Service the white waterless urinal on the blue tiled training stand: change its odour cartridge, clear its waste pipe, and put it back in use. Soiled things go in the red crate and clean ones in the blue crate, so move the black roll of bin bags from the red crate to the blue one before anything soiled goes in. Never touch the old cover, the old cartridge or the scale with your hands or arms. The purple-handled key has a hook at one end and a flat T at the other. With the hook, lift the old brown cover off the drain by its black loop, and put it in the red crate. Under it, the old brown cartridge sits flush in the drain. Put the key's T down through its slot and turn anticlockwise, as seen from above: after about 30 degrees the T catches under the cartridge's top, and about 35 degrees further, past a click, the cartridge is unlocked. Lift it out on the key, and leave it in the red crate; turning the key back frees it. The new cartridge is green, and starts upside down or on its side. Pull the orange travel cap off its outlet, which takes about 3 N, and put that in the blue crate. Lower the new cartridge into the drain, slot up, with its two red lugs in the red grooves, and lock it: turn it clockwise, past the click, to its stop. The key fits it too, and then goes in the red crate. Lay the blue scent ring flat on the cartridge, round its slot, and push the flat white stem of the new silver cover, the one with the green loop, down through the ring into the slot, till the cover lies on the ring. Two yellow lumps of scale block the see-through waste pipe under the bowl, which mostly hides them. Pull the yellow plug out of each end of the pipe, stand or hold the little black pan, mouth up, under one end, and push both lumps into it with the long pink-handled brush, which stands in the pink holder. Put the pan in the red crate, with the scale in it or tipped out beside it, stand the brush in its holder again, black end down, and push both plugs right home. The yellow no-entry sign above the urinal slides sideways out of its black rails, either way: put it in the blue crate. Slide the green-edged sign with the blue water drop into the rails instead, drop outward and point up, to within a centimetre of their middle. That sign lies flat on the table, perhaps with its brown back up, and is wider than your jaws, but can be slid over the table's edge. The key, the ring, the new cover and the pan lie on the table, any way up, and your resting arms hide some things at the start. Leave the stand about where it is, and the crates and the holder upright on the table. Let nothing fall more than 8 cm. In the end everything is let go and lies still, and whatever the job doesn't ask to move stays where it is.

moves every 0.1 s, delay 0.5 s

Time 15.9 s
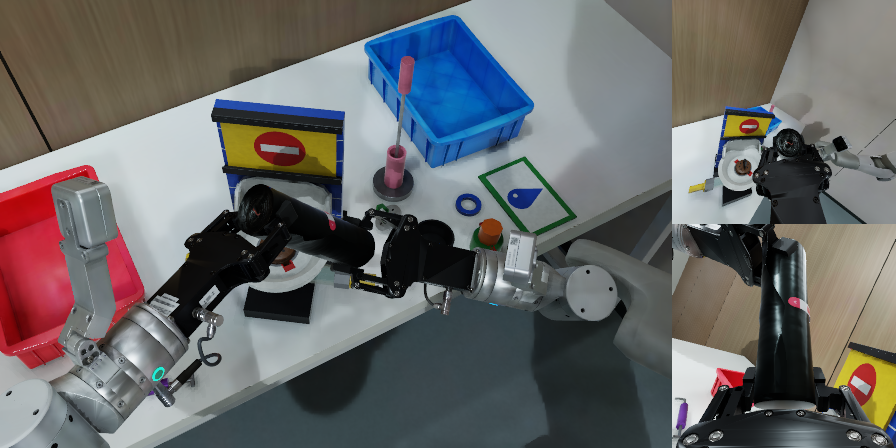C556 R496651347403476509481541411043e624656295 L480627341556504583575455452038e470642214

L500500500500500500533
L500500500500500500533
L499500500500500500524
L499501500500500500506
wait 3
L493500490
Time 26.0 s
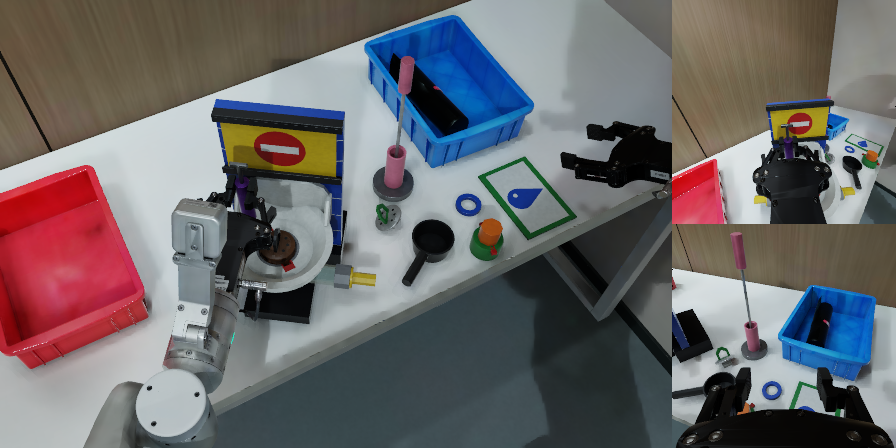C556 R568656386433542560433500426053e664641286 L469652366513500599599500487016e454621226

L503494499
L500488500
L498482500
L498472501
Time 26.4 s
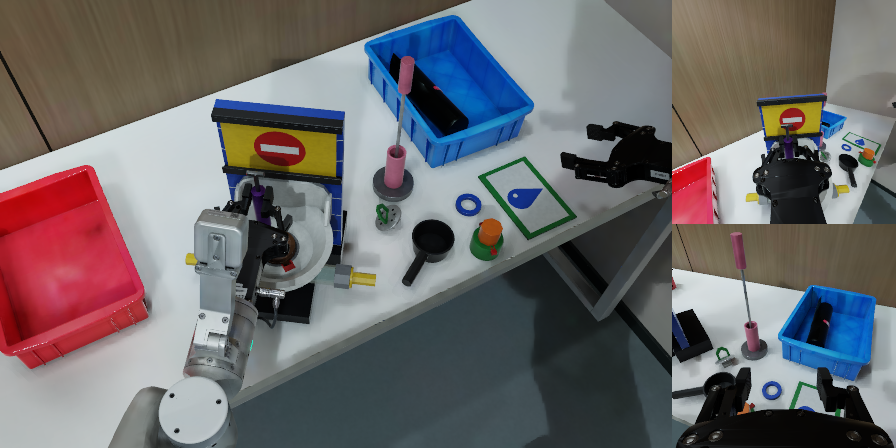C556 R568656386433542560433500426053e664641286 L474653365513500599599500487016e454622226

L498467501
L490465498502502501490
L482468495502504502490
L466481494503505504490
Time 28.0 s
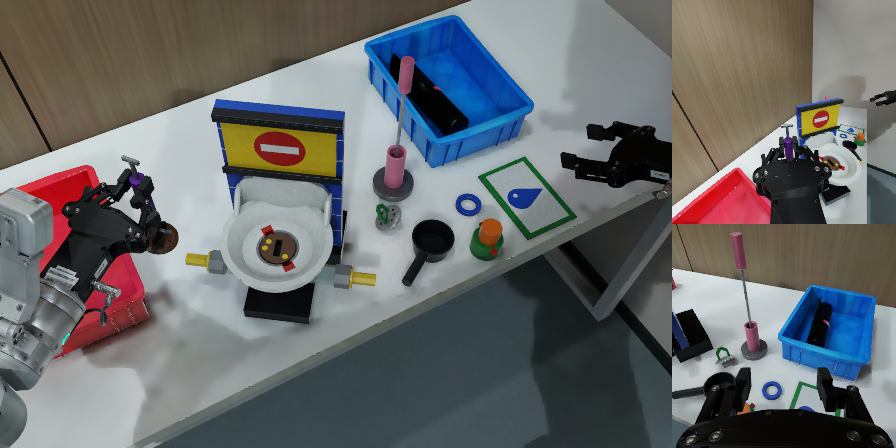C556 R568656386433542560433500426053e664641286 L440642361538499593593501462016e452617233

L499496501
L500497500
L500499500
hold
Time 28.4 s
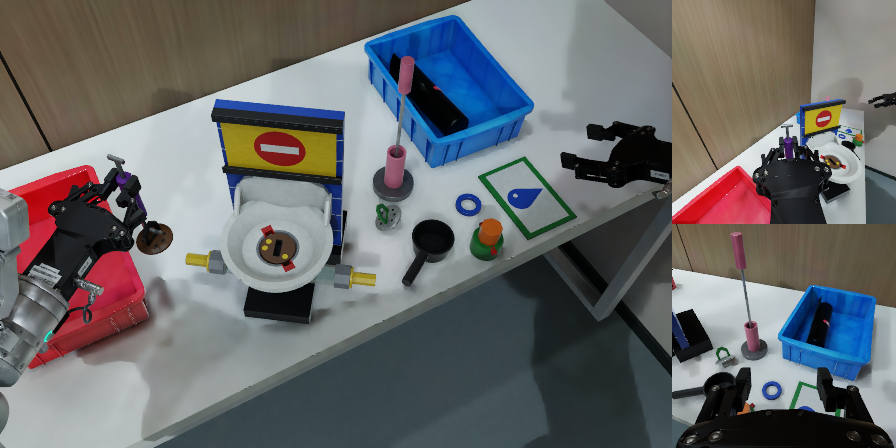C556 R568656386433542560433500426053e664641286 L439642361538500593593500462016e453617236

hold
hold
hold
L491503499498492500490
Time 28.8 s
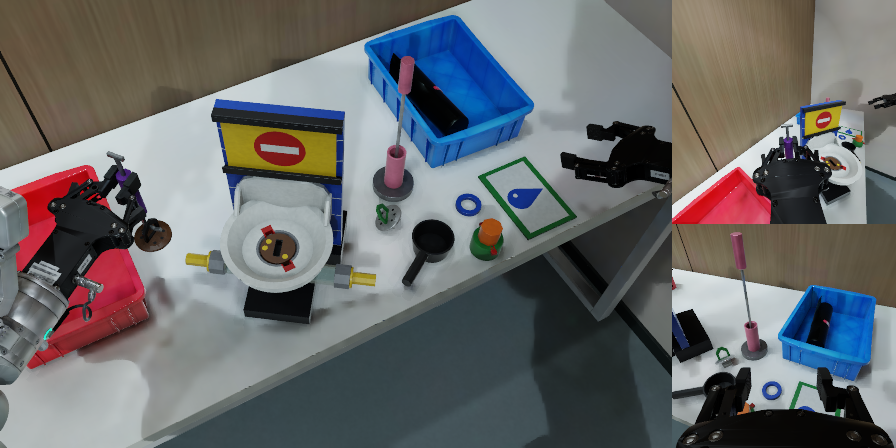C556 R568656386433542560433500426053e664641286 L439642362538499593593500462015e453617236

L482507499496484500490
L476514494493478501490
L472517494491473501490
L472517492490472500490
L474516493491472500490
L477524495492476500490
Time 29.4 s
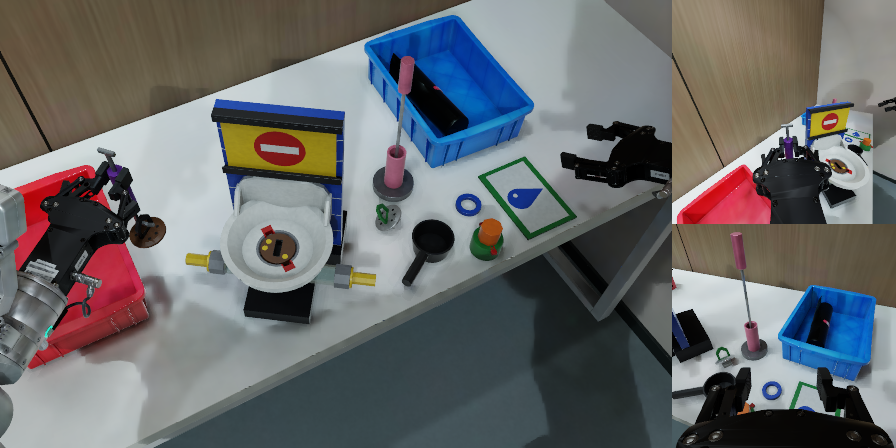C556 R568656386433542560433500426053e664641286 L432643362520502598598499480015e452616230

L481532497493479500490
L491538499495488500490
L501540501498497499490
L500541499e512521510
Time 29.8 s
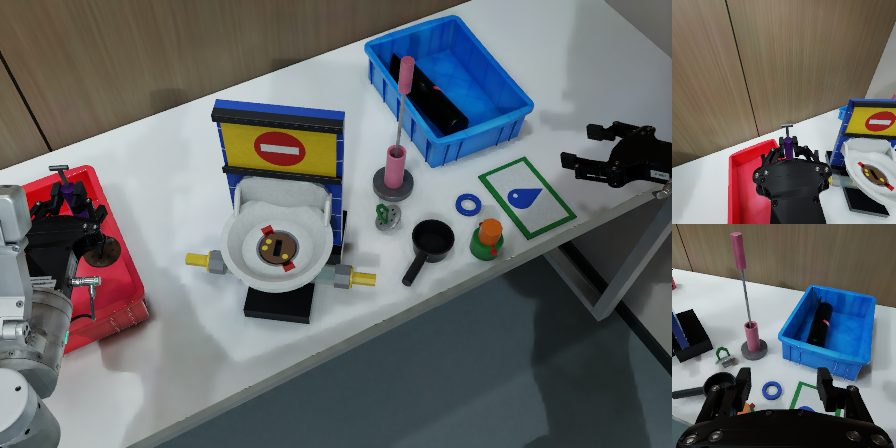C556 R568656386433542560433500426053e664641286 L419648360481514597598499519015e450615223

L502540500e514521510
L503533500499500501490
L504525500498500503490
L510517503495500511490
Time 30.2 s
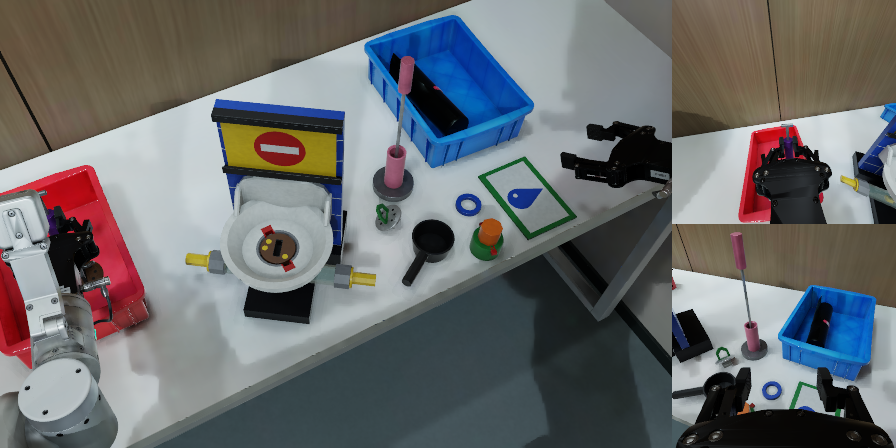C556 R568656386433542560433500426053e664641286 L413661359463520591593500538015e453620226

L514513505492500518490
L518509508492501520490
L519507509492501520490
L519508509491501520490
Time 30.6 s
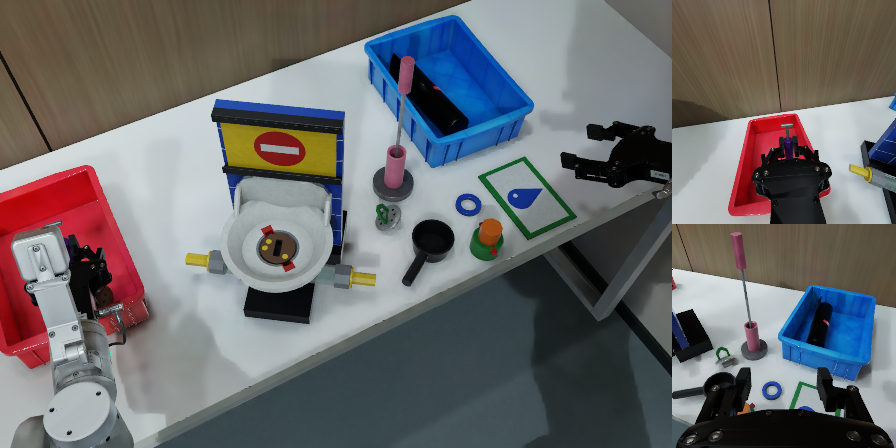C556 R568656386433542560433500426053e664641286 L414674359462520590592503538015e457625230

L519508509492501520490
L517508507492501520490
L515509506491501520490
L504501501494500512490
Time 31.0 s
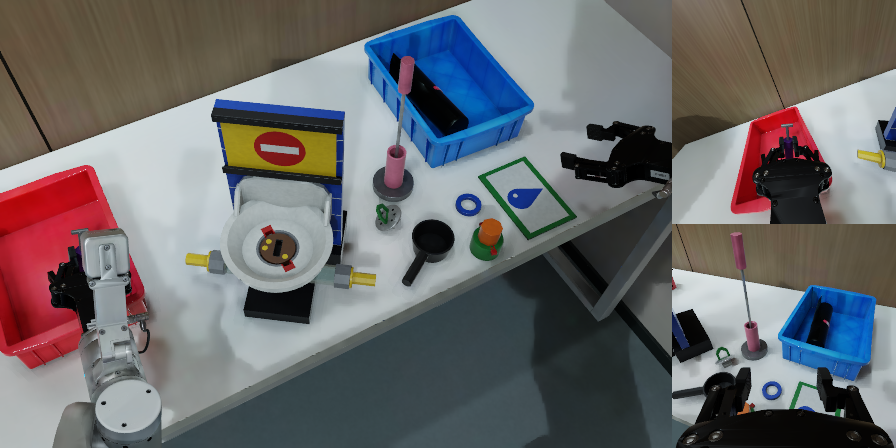C556 R568656386433542560433500426053e664641286 L418678361455519587587534537015e458627234

L494494497498500503490
L486485494501500499490
L484479494502500497490
L484467494505500489490
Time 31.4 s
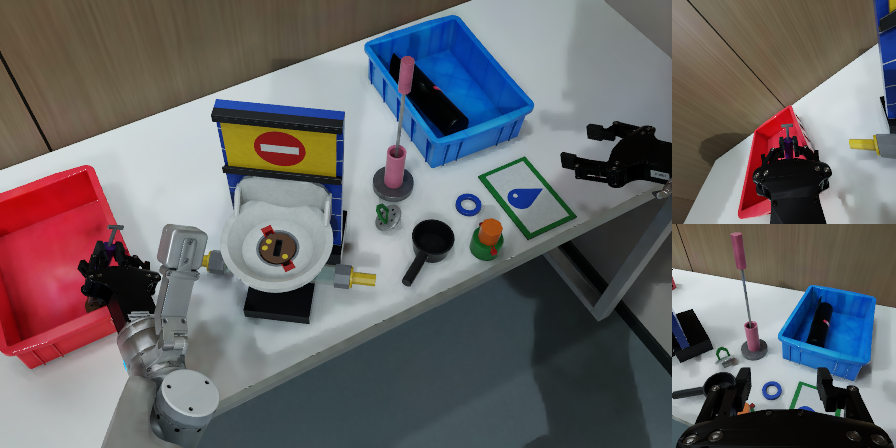C556 R568656386433542560433500426053e664641286 L424681364451515586572562530015e460627238

L483458494508500483490
L487451494509504481490
L495451495510509479490e488485471
L508460498509517482490e492489475
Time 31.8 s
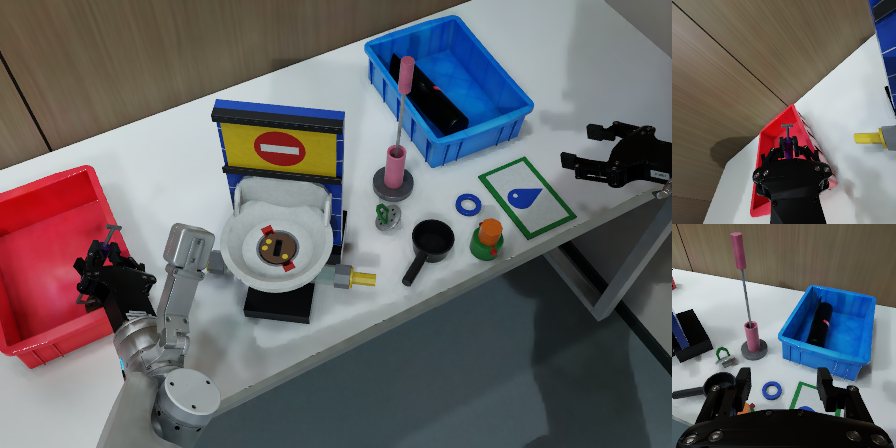C556 R568656386433542560433500426053e664641286 L420675362452517586574560530015e457623234

L521474499508524486490
L525481500508526488490
L523481500508525489490
L524480502508526489490
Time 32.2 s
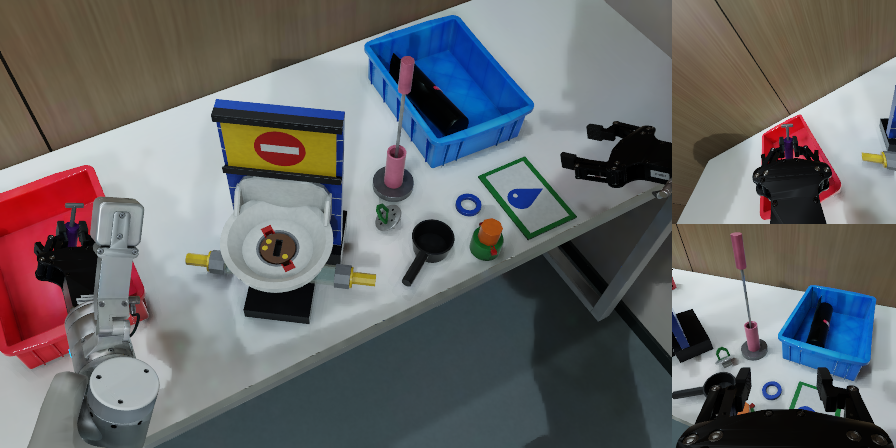C556 R568656386433542560433500426053e664641286 L417659360463519591589534529015e452618227

L526479504508527488490
L520483505506520491490
L514486505505513494490
L508492503503507496490
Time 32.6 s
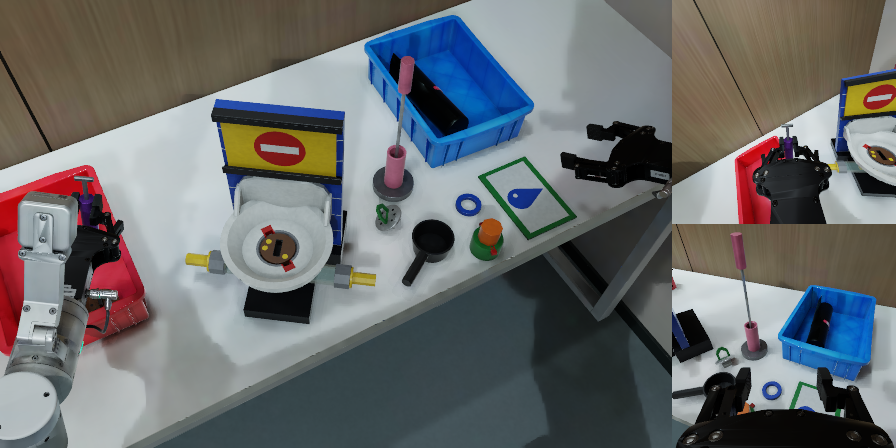C556 R568656386433542560433500426053e664641286 L431648360510510599599511489015e451616226

L501497503
hold
hold
hold
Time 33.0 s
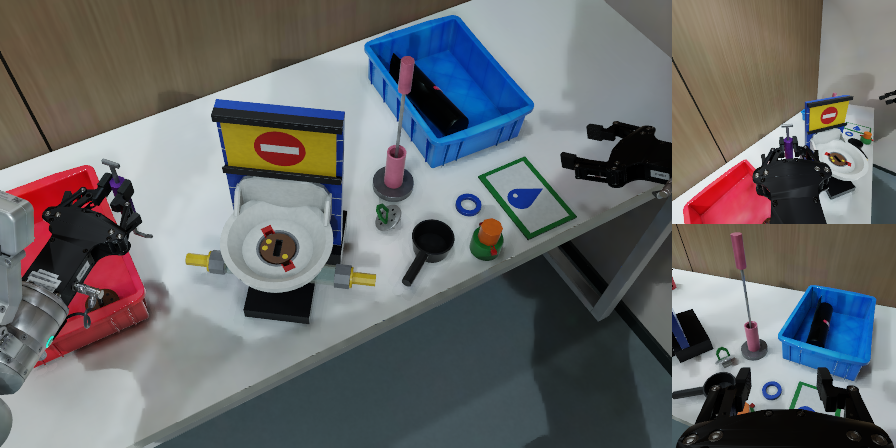C556 R568656386433542560433500426053e664641286 L439642361537500593593501463015e453617234

hold
hold
hold
hold
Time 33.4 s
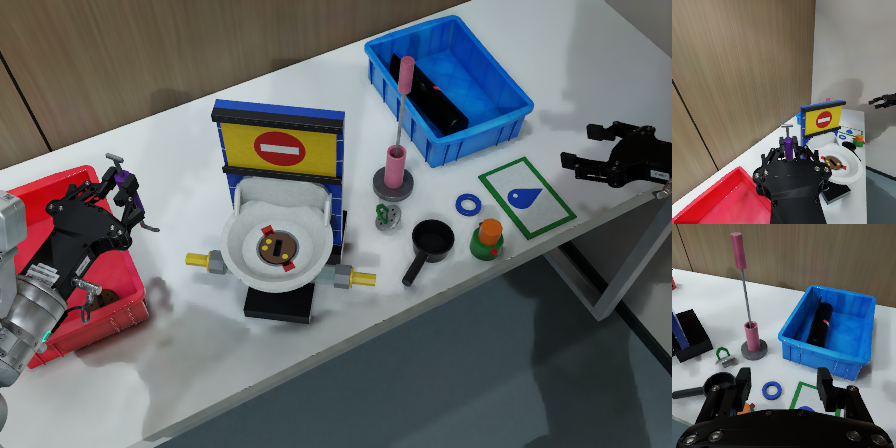C556 R567656386433541562433502426053e665641285 L440642361537500593593499463015e452616231

R489502488507498499500 L510506490492500499490
R477504476515496498500 L520511480484500497490
R462510459521493497500 L530520465475501496490
R455511451525492496500 L537524459469500495490
R451514446527490496494 L540523456468500495490
R451513447528490496494 L541521456468501494490
R452515449529490495493 L540519457468501494490
R451512450531490496500 L540518459468501495490
R452512451531490496495 L540518460469501495490
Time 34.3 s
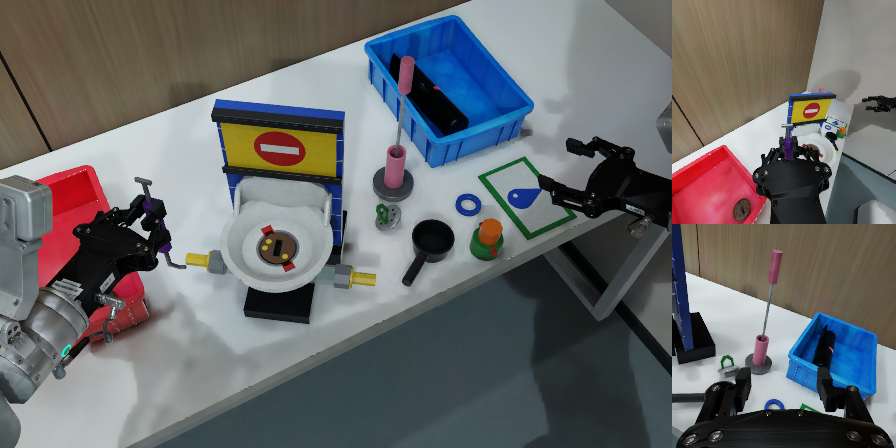C556 R553657371429521567441534426053e664642281 L452650348538533587592478468015e448609219

R451512451531490495500 L540518460469501494490
R452510452532490495500 L533515469476501495490
R452510452532490496500 L525510479484501497490
R452510453531491496495 L512506488492501499490
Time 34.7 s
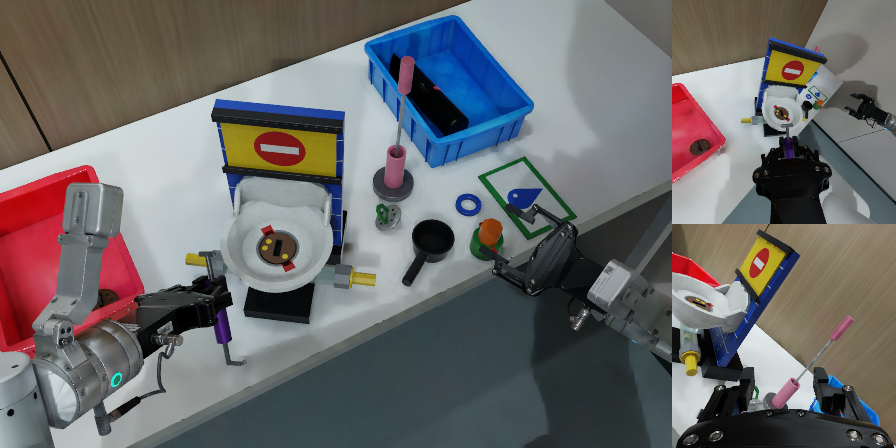C556 R533661350420496560455570444046e658647279 L469659330543566562589457485015e446603212

R451510454530491495495 L504502496
R451509453530491496494
R452508453529492496500 Le498491501
R462506463522494497500 Le498489501
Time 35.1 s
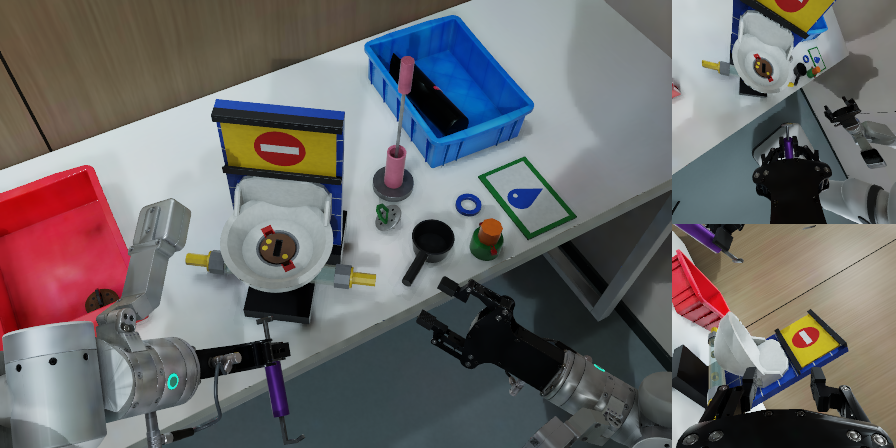C556 R516664331412478543465590475043e647653282 L480664319548579539586448500015e446602214

R472503473515495498500
R485502487508497499500
R494500496 L501502499
hold
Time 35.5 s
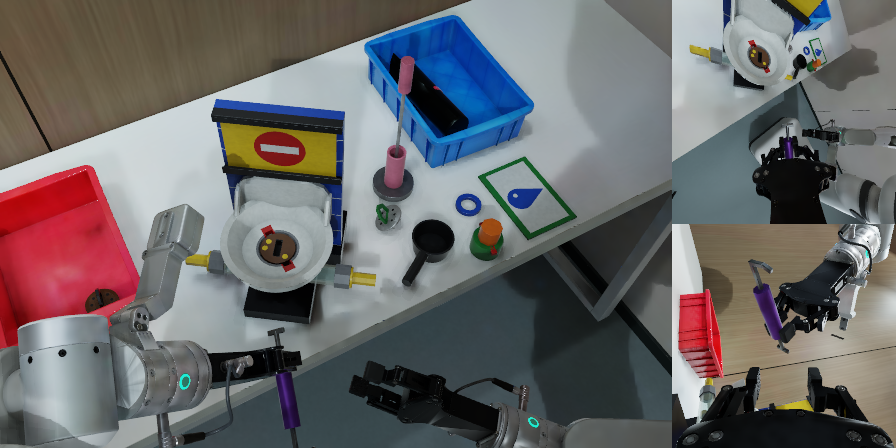C556 R497669311406471520473595514037e633656287 L482665318548579537585448500015e446602215

hold
R499499499
R499499499
hold
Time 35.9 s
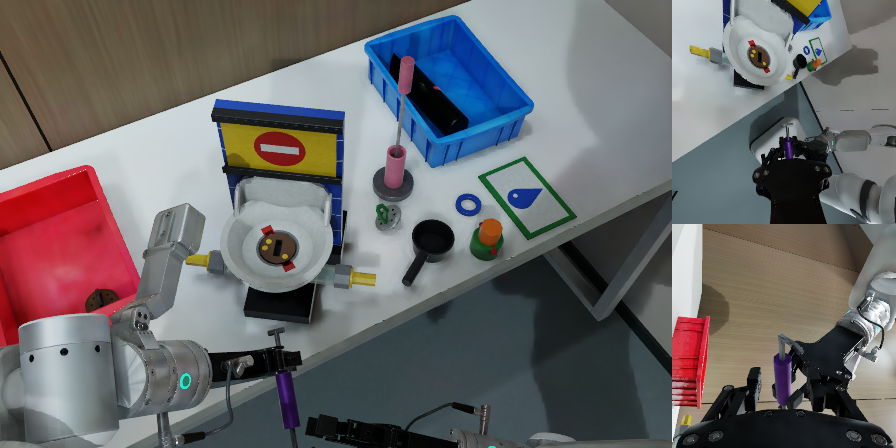C556 R490670305405470512474593525037e626657289 L481665318548579537586448500015e446600215

hold
hold
hold
R495498500
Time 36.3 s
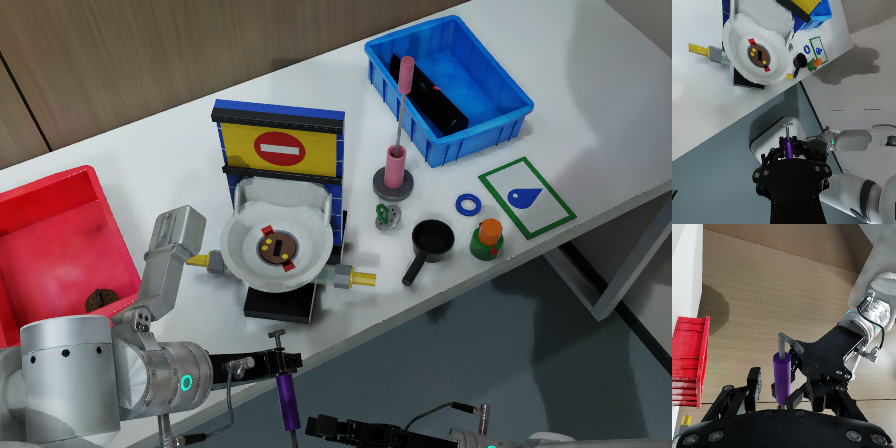C556 R490670305405470512474593525037e625657289 L481665318548579537586448500015e446600215

R491497501
R486496502
R483496502
R485496502501500500500
R489498501
R495500501500500499464
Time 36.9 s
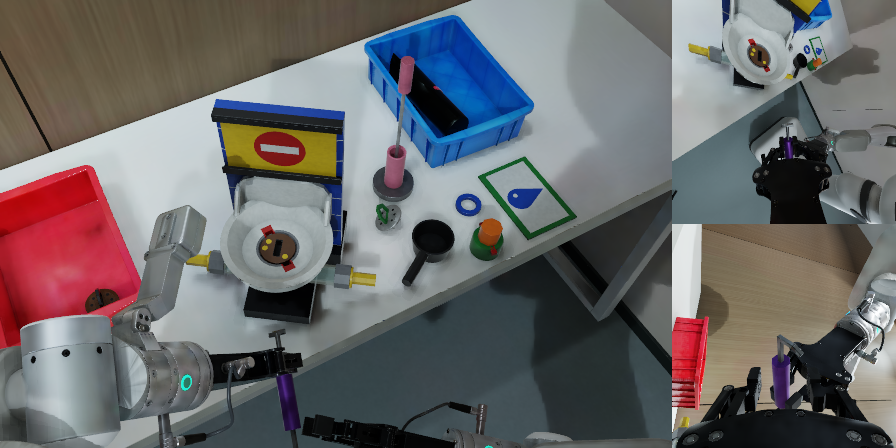C556 R488669305405470511473593525037e623657289 L481665318548579537586448500015e445600215

R498500500500500499464
R500500500500500500476
R500499500500500500485
R500499500500500500485
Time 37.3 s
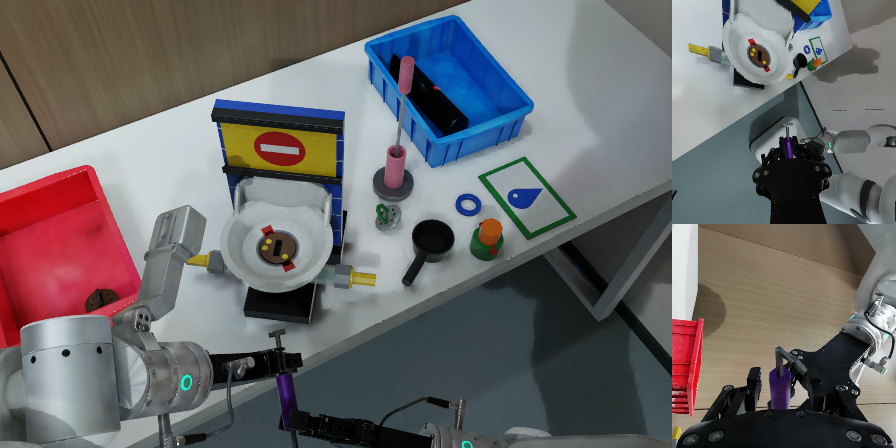C556 R482668305405470511473593526031e619657290 L481665318548579537586448500015e445600215

R500500500500500500485
hold
hold
hold
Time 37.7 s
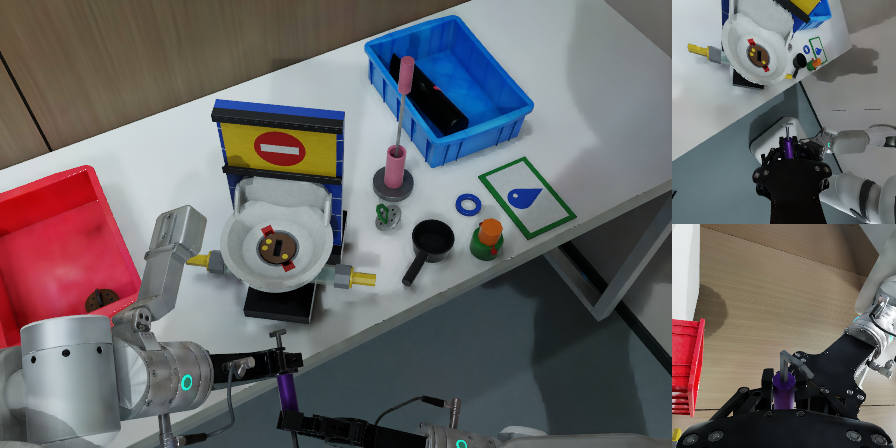C556 R481668305405470511474593526016e618657290 L481665318548579538586448499015e445600215

hold
L500500500500499500519
L500500500500499500519
L500500499500500500515
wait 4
L495492496
L490484492
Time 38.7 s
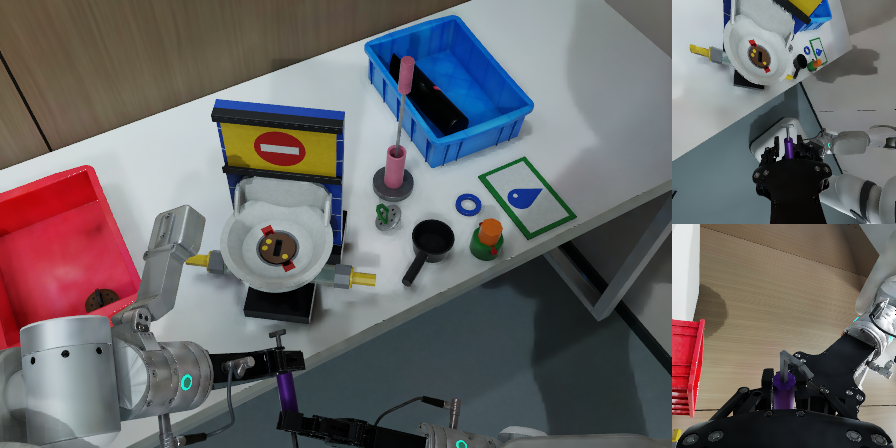C556 R481668305405470511474593526016e618657290 L481665318548579538586449500033e445599215

R505490512493499496490 L489477499508507504500
R509481523486497491490 L492475506516514507500
R515469536479495487490 L497478515521519509500
R517461542474494484490 L500483521524521510500e499492503
R517455546473494484490 L504483527523522511500e498495512
R515455544472494485490 L502482532522522513500
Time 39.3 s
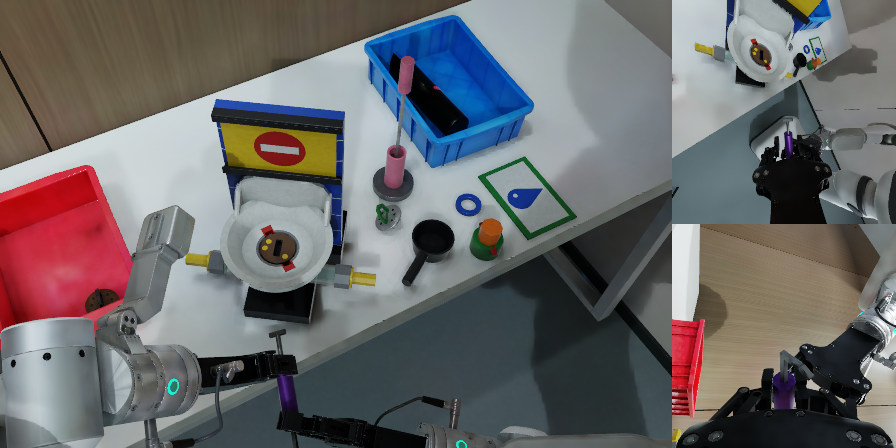C556 R482667307404474512477595521016e621657292 L478660316548579539587451494033e445598213

R512458542472494485490 L505479537522523512500
R509461541472495485490 L504480537522523513500
R504466537471496485490 L505480534521524514500
R499469533470497484490 L506482530519524515500
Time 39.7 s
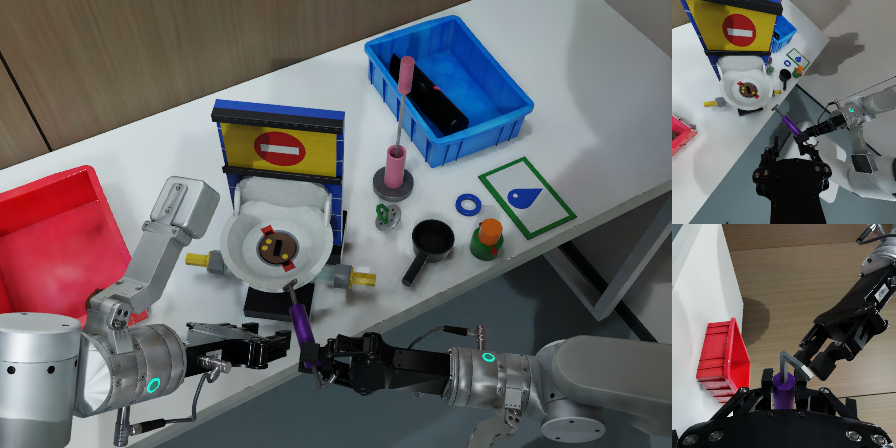C556 R488656323400503508501598481016e630652301 L478653324550572549585473454033e445596214

R487476523471499483490 L506486522514519512500
R478480515471500482490 L505490515510514509500
R478487505477500485490 L502495508505507505500
R481491502485500489490 L501497503
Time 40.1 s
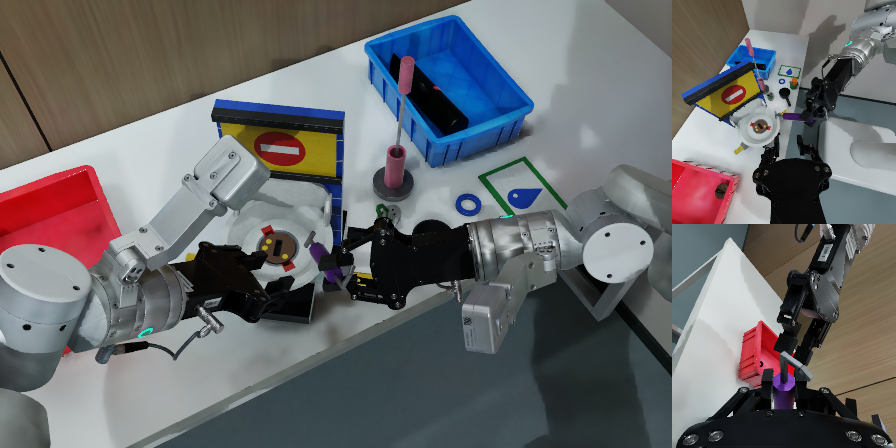C556 R492641339405531490530571436016e623644315 L480644339555565553560513421033e445596224

R490498499492500494490
R496498499
hold
hold
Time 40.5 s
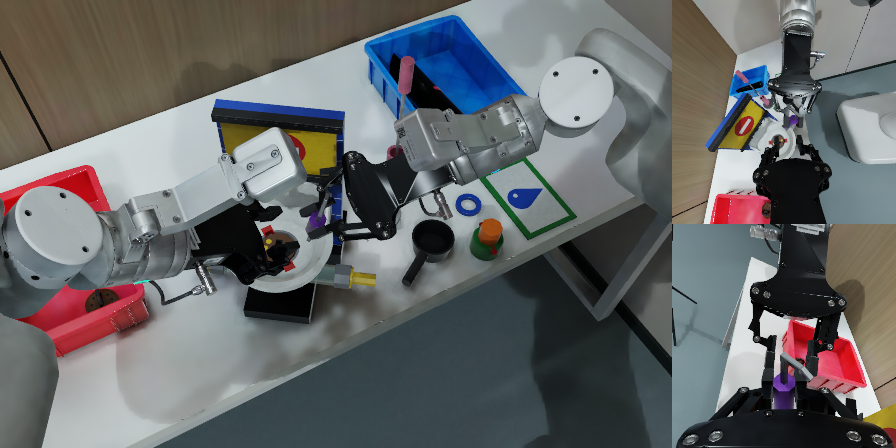C556 R486635344414545476542536417016e611636324 L481641344557565551545528415033e446595231

hold
hold
hold
hold
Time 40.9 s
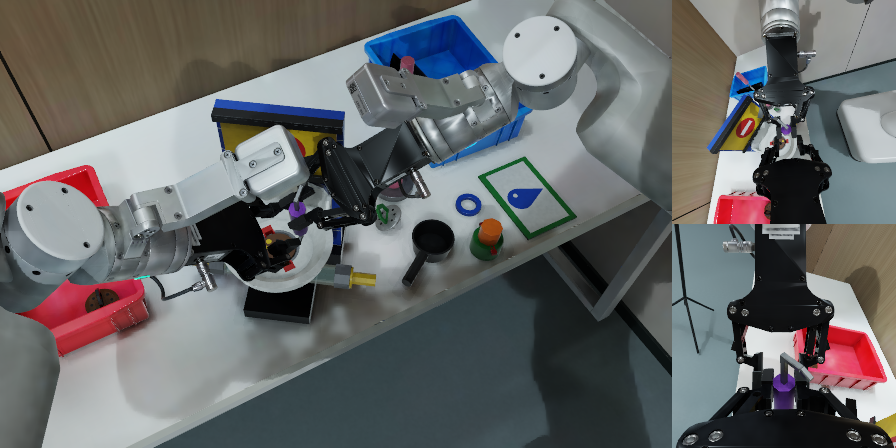C556 R483635344416547474543528414016e605632327 L481641344556565551544528415033e446595232

hold
L503503503
L506507505
L510510508500501499500
L511514509
L510512508
L509509506
L505505503501500499467
L502503500500500499467
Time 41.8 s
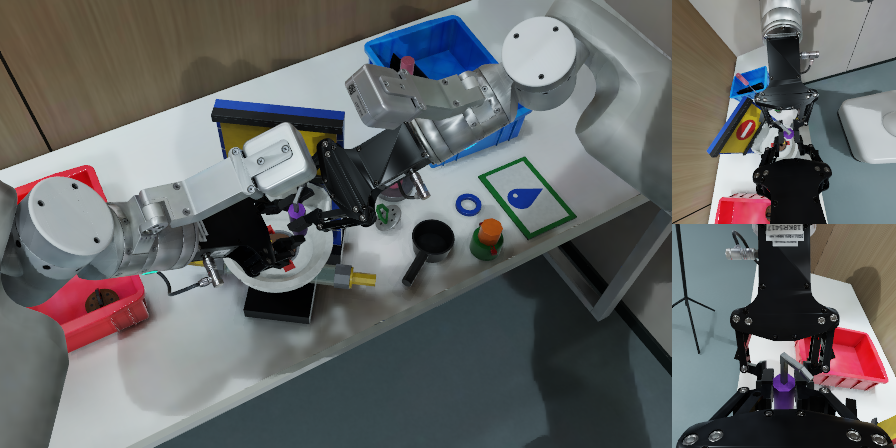C556 R483635344416547473543528414016e604632327 L483642347557565551544528415033e446596233

L500501499500500499479
L499500500500500500485
L499500500500500500485
L499500500500500500485
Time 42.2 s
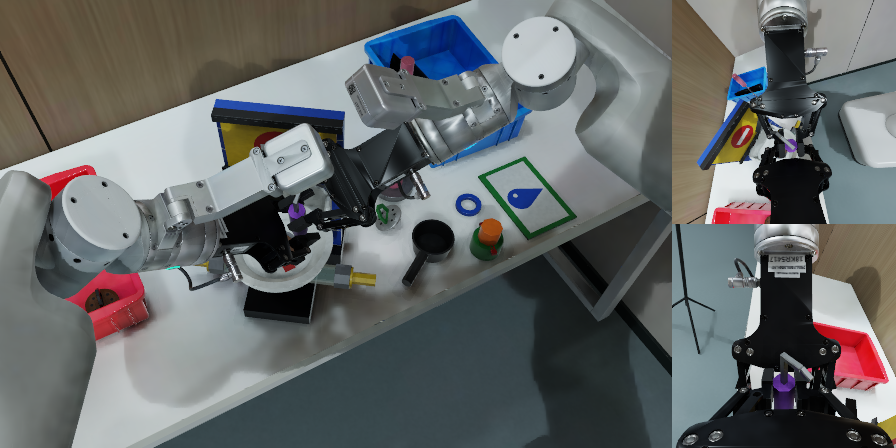C556 R483635344416547473543528414016e604632327 L486646349557564551544528415018e447598236

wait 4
R500500500500500500519
R500500500500500500519
R500500500500500500516
R500500500500500500505
hold
hold
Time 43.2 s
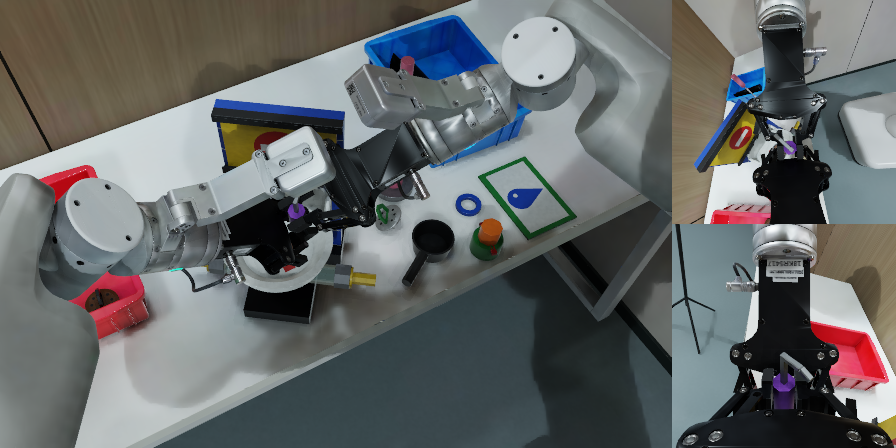C556 R483635344416548473543528414018e604632327 L486646349558564551544528415016e447598236

hold
R515492505
R530483510
R522488511 L493507509496497495490
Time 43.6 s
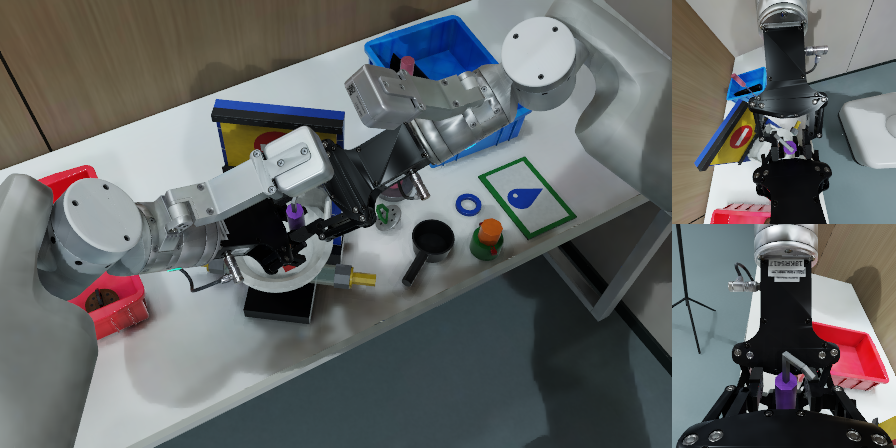C556 R483635344416548473543528414034e606632327 L486646349558564551544528415016e447598237

R506497504e512493507 L485515519492494490490
Re509492507 L484531528483490494490
R501501503 L485542532475487499490
L493532529482491503490
L497523523491494505490
Re505495504 L499512511496497503490
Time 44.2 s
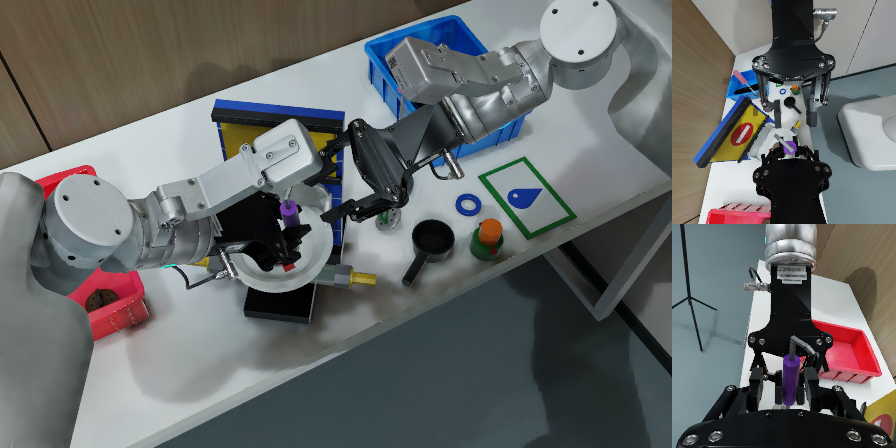C556 R490630345416547472544527414034e610631329 L483649353560563550549520415016e450599243

Re505495504 L501503504
R501501502
hold
hold
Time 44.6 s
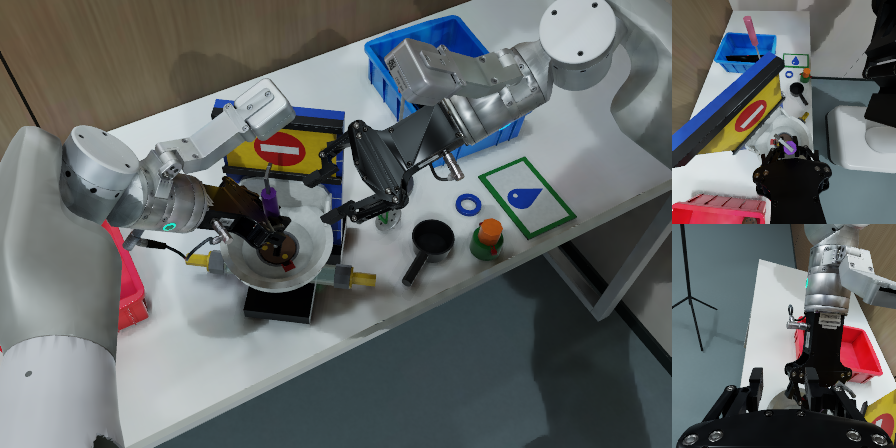C556 R491631346416548473543528414034e612629330 L477663363551576540561500421016e457600258

hold
hold
hold
hold
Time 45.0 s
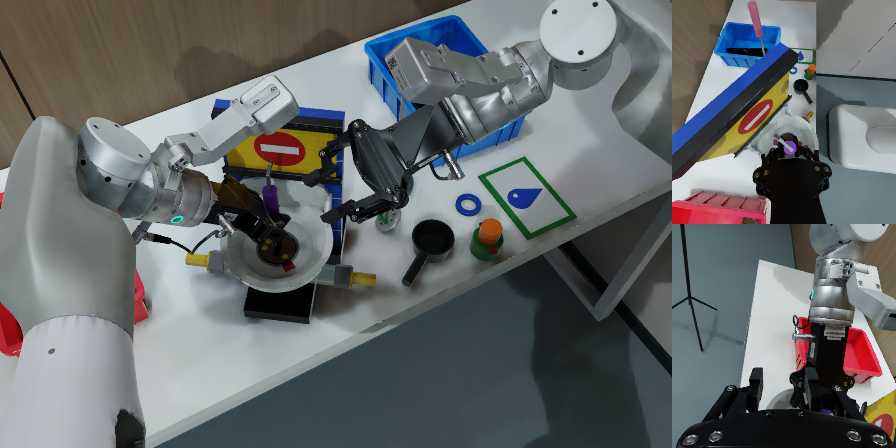C556 R491631346416548473543528414034e612628331 L478664364550577540562500421016e459600261

hold
R510510507499501499500 L500505500501500499490
R521521514498501497500 L501509500
R534532522496503496505 L501514500500501499490
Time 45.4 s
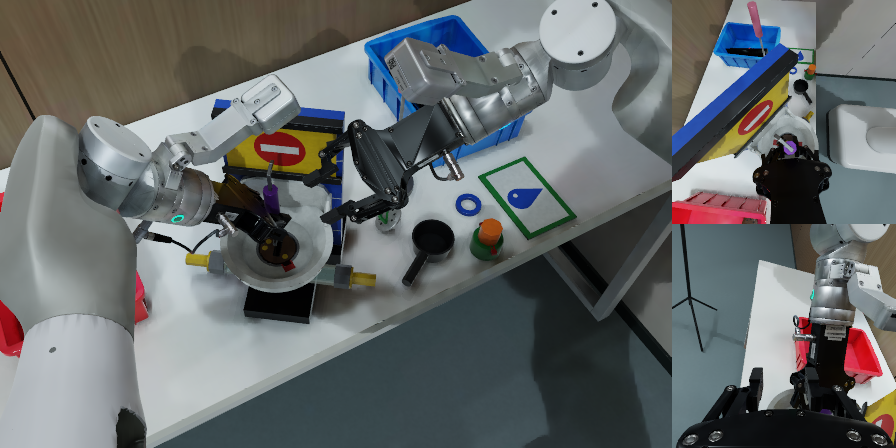C556 R490631346416548473543528414034e613628331 L478664364550577539562500421016e459600261

R541536528496505496505 L502514500
R549534530495508499506e545504493 L502514499
R552528530495510503500e550504488 L501513499
R556526530497512505500 L501510500
R555522527496512507500 L501508500
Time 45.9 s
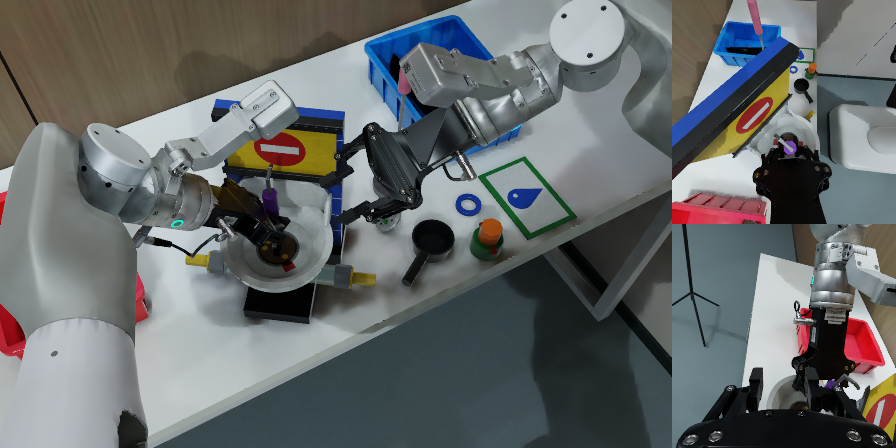C556 R498637351417549473543525413035e620629330 L477666364551576540561500421016e460601262

R556522527495513508500 L500505500501494499490
R556522528495514508500 L500503500501488499490
R554530525494513508505 L499501499500483500490e483502474
R551538524493512508505 L499501499500479500490e484504473
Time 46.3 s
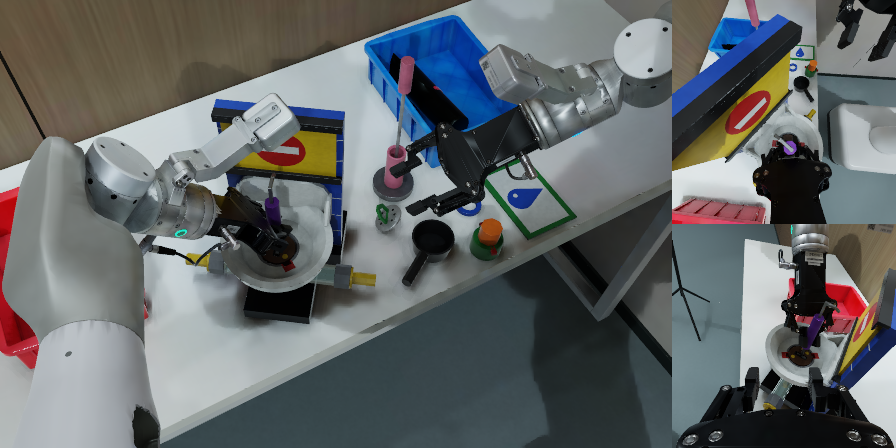C556 R521649365411543484528522406040e639632324 L478671364552576539561500421016e460603261

R540551518492510505500 L498501499501478500490
R530559513491507504500 L499501499501478500490
R517563505490503503500 L499501499500477500490
R510567503490502502500 L499501499500478500490
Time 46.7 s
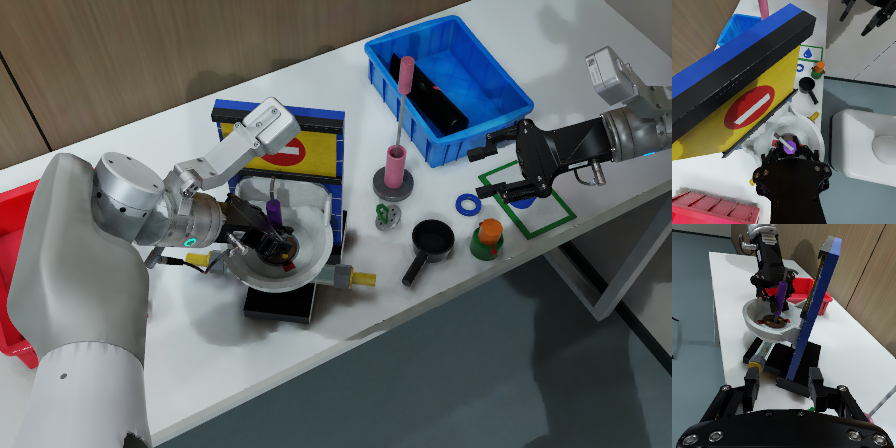C556 R542658376404529498508517402043e651635315 L478671365543576549576499435016e457606256

R504551502493501502500 L499501498501478500490
R502538501494501501500 L499501499501477499490
R501519501497501500500 L500502499500477499490
R499507500 L500502499500478500490
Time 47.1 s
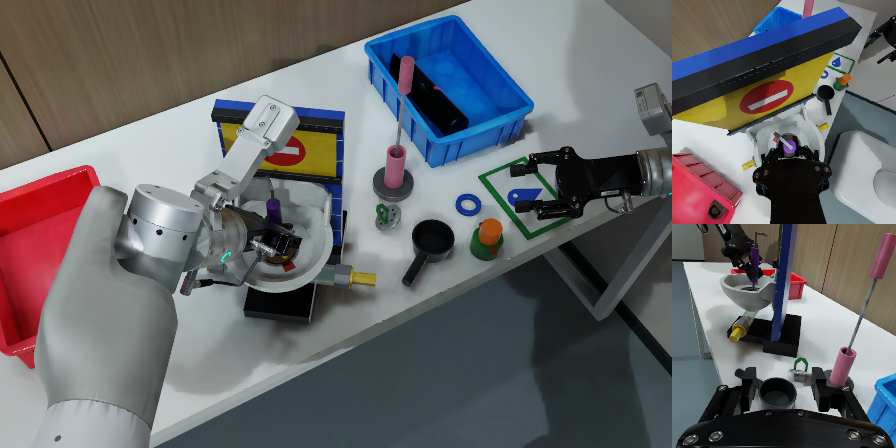C556 R554681381403523502499506400044e649639311 L477672366523576561593500464016e455611248

L500502499501478500490
L500502499501477499490
Re503496504 L500502499500482499490
Re503495504 L501501499500487499490
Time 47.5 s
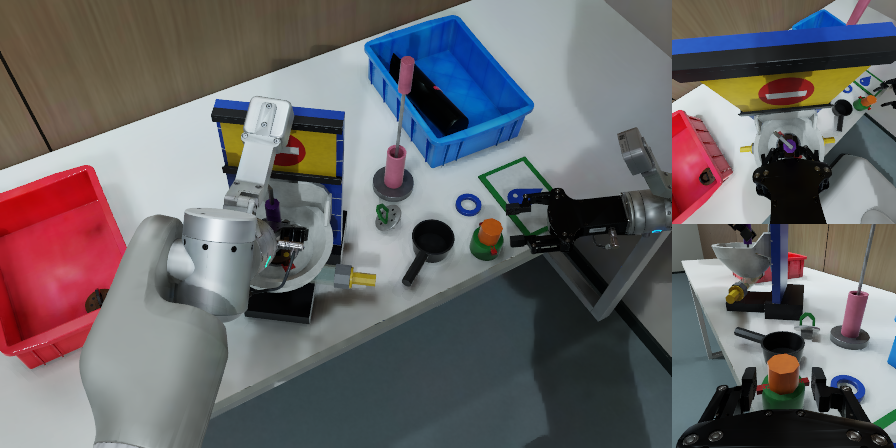C556 R555694381403522502498500400044e641642312 L476671366504576565600500494016e458620245

R502502500 L501497500500493499490
L501493500
L501481500e494492503
L501469500e492488505
